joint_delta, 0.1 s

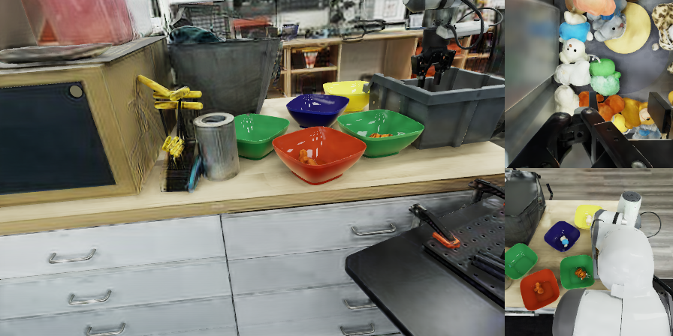R joints -17 28 -16 -104 6 131 -24, 552 -341 138, -4 -4 -100, 21 98 -4, 53. Camera -97 576 402, 81 -33 -49, -42 -91 -7

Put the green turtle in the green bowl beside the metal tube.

R491525508512511527483499
